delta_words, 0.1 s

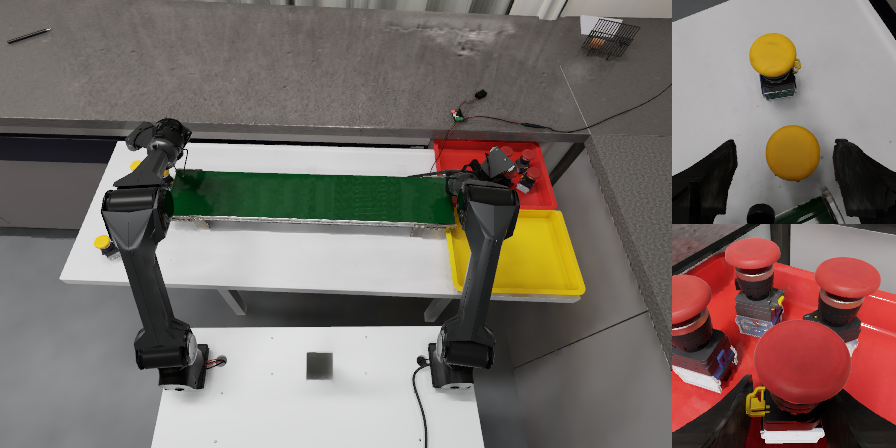R 476 866 642, 80 46 38, 44 -3 -90, 39. L -473 796 638, -54 80 25, 44 2 90, 55. Camera 896, 0 87 50, 100 0 0

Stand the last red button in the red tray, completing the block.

R tipaway 0 close 27 L left 4 down 15 away 1 tipaway 0 open 1
